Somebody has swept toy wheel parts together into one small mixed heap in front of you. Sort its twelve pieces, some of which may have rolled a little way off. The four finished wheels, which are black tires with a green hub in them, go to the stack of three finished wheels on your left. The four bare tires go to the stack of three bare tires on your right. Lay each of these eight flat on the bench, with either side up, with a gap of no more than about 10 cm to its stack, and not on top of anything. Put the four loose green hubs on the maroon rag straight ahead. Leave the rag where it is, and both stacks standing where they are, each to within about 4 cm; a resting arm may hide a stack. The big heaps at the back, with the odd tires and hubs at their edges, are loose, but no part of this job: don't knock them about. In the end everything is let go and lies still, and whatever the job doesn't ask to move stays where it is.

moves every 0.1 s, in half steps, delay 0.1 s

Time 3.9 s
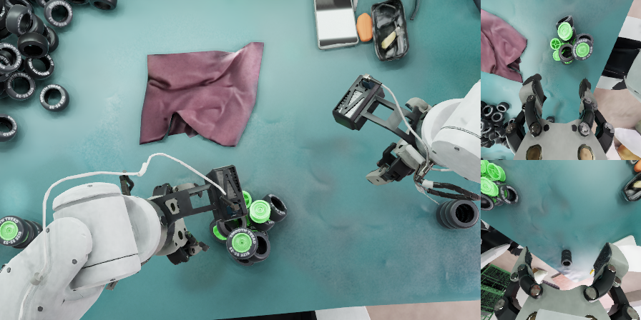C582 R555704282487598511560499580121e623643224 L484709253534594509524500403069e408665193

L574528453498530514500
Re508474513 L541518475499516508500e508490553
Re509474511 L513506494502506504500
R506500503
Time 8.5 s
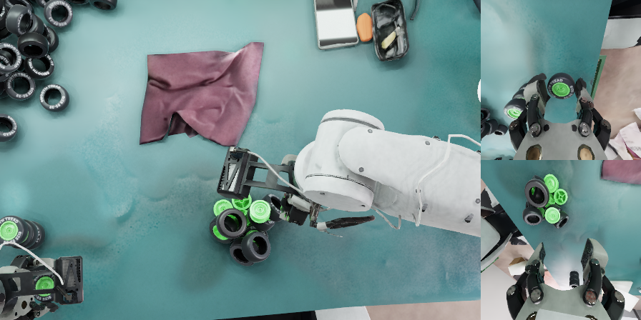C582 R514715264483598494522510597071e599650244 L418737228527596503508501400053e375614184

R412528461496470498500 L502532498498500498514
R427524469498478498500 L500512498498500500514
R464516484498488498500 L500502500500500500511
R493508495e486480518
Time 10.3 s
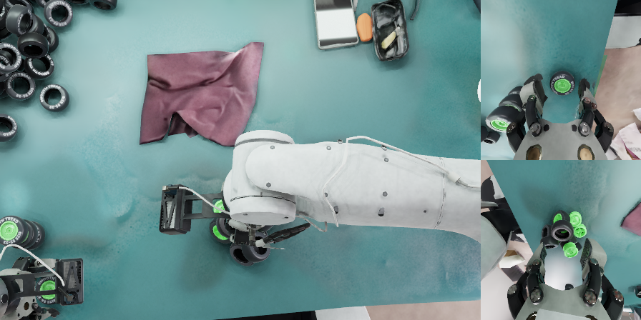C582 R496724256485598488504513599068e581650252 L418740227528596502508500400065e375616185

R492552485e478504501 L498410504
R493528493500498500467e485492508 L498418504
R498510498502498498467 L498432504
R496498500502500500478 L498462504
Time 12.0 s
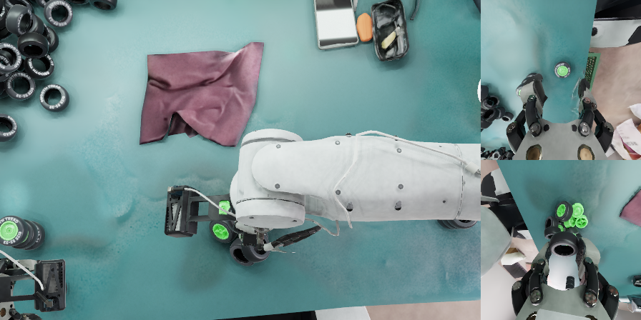C582 R502715256488599488504512599049e586640256 L417722227528596502508500400065e374601181

R634496542505508491490e601442482
R634498542505508491490
R632498540503508490490 L533498514498496502500
R632498542503508490490 L563498526496494502500
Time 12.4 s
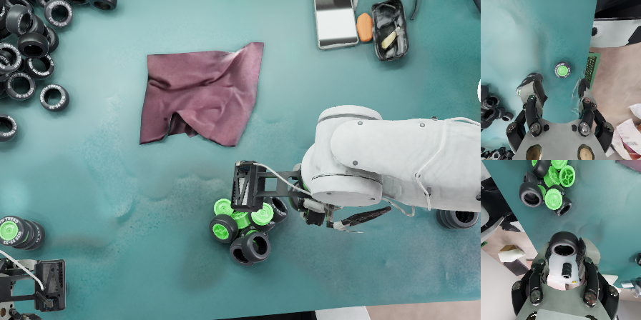C582 R527713264493599492511509599049e604631252 L418722228527596502509499400065e374603181

R632498542505508489490 L606494541494494499500
R634500542505510489490 L617496546492492501500
R632500540503510490490 L629494552492490499495
R634500542503510490490 L624494553492488501495
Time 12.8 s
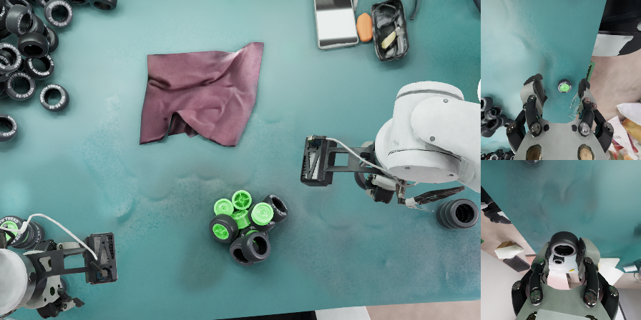C582 R553713273500600494516506599049e618626242 L436722234524597497516493402065e376617188

R634506542503510488490 L624494553492488501493
R632512540503510488490 L624494553492488499495
R609550533503508490490 L625494551490488499494e577600578
R589586527503508490490 L623496551490488501500e587586581
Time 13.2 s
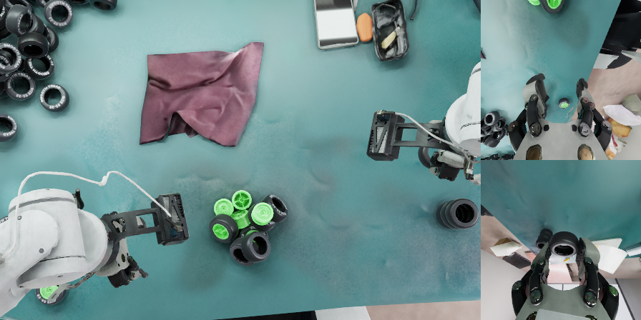C582 R579716281507600497522501597049e625623234 L460721243523597492525486404057e386638203

R552614506499506492490 L623496551490486501500
R521620496499504492490 L621496549488486501500
R501594492 L621498547488488499500
R499566492 L621498547490488499500e598510588
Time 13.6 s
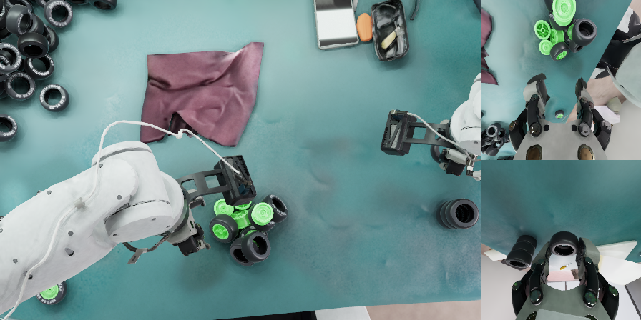C582 R588736284512599498526498596049e623628236 L484720253524596486535478409054e404651218

R500532498498500500518 L604498541492490501500e585492581
R498512496498500500518 L584498538496494503500
R496502498500500500514 L546500522
R496502498 L515502506
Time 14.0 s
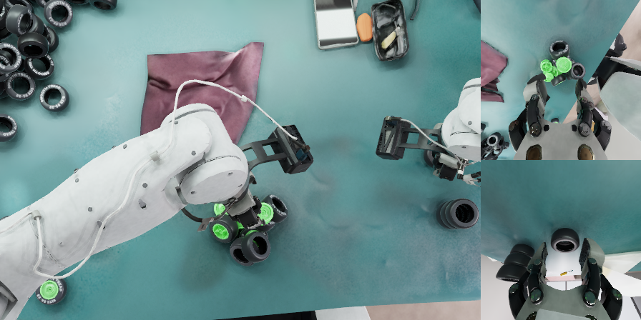C582 R589742284513599498527499596065e620631238 L503719260525595482540473412054e420653231

R496502498 L498504500
hold
hold
hold
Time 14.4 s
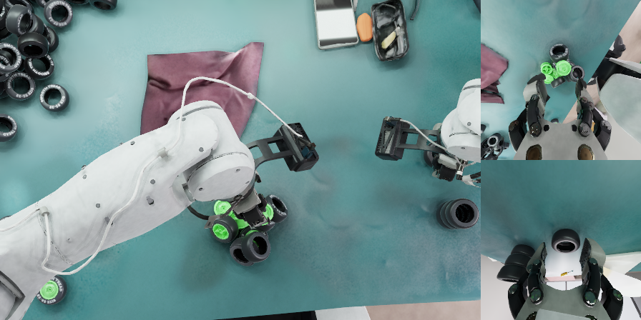C582 R588742284512599498527499596066e620631237 L504719261524595482541473413054e422653232

hold
R500474500 L511522493509498505500
R500448500 L522544485519498510500
R499424506506500517500 L527554473515500508500
R497416506510500533500 L523554477510500503500e513500508
R505420505510502535500 L512544487e506490513
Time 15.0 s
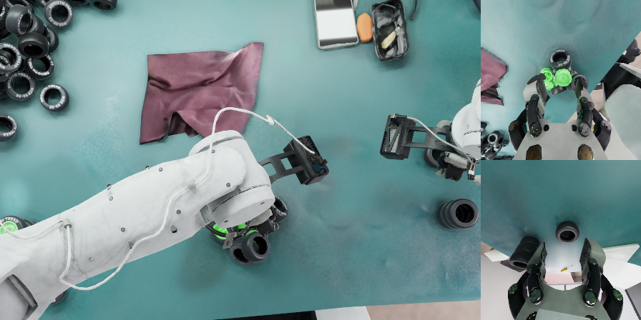C582 R587732283505600499525500597066e625627233 L508727259520598493544485411054e424655231

R503428504510502531500 L500534496
R503458504506502517500 L502518500500500502464
R506484503501502506500 L502508498500500500464
L502500498500502500476
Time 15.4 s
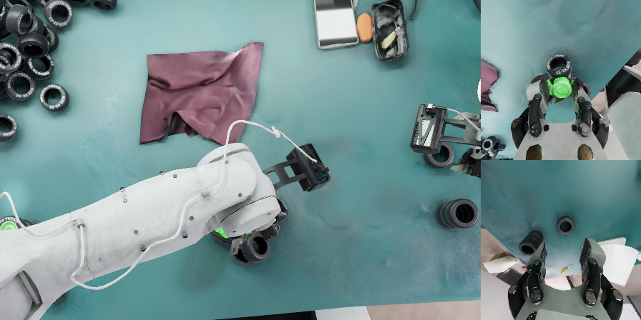C582 R588721283488599504526499597066e632621223 L509733258519598494544486411039e426654233

L500500498500500500484e496484514
L500472498500500500484e489474521
L496444502502502500484
L502426502
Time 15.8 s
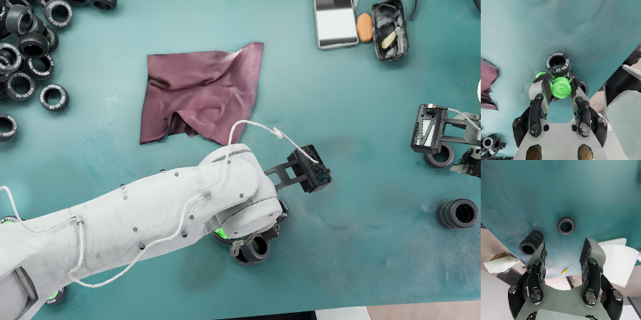C582 R588721284487599504526500597066e632621223 L509730257518598494544486411035e425651235

L503424504
L503452504e491470521
L502482502e494480515
hold
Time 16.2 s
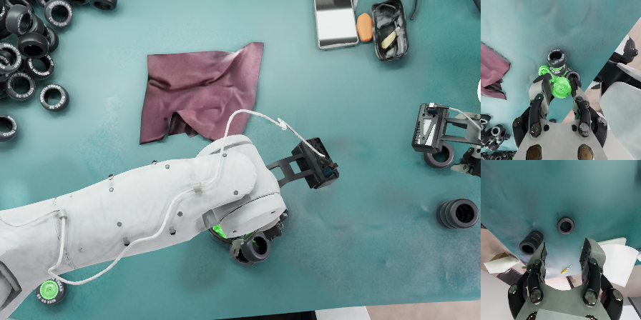C582 R588721284487599504526500596066e632621223 L509719258519598494543486411035e423647238

hold
hold
hold
hold
hold
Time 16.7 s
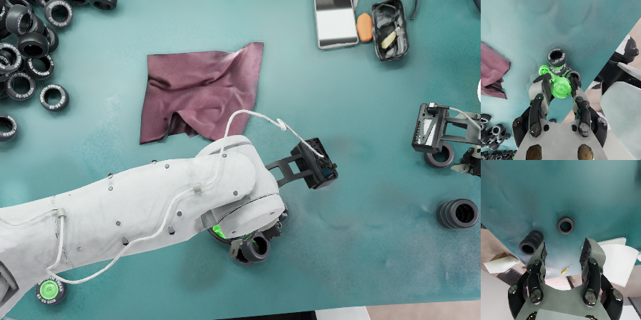C582 R588721284487599504526500596066e632621223 L509719258519598494543486411035e422646238

L482504528502498500490
L465510556504498498490
R466502484504490500500 L443514588506496499490
R432502466508480501500 L436514599508494499490e473472507
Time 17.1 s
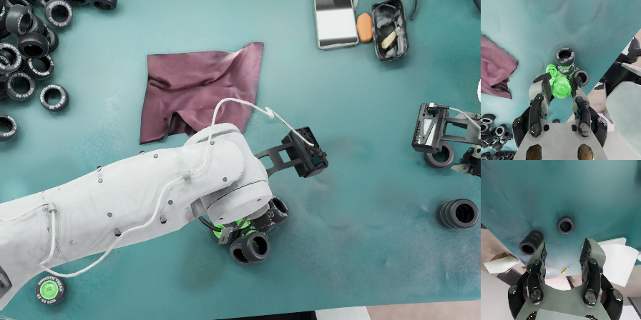C582 R587721284487599505526499597066e632621223 L505720264520598496543488411035e420645238

R396504443508468503500 L431514606510492499490e475474507
R381504433509460505500 L427516606512494499490
R371504430511454507500 L427518606510494499490
R372504428511454507500 L429516606510494499490
